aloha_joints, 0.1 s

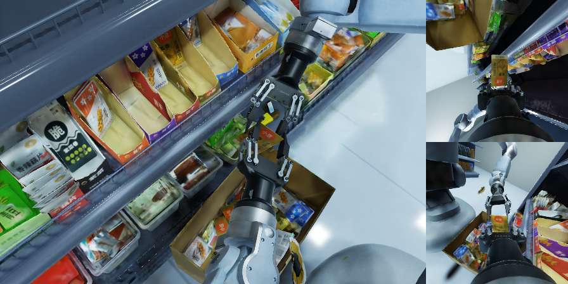R joints -6 46 -37 78 25 22 -70, 439 -46 588, -22 79 -57, 83 46 32, 57. L joints 8 -37 71 -109 156 18 20, 420 -51 626, 52 -85 -9, 79 44 43, 57. Camera 228 291 1179, 38 -37 -85, -69 -72 0
[0.144, -0.638, 1.244, -1.903, 2.728, 0.317, 0.355, 0.55, -0.098, 0.796, -0.650, 1.359, 0.441, 0.380, -1.226, 0.55]

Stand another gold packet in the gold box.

[0.145, -0.638, 1.243, -1.903, 2.729, 0.317, 0.355, 0.50, -0.098, 0.796, -0.650, 1.359, 0.441, 0.380, -1.226, 0.50]
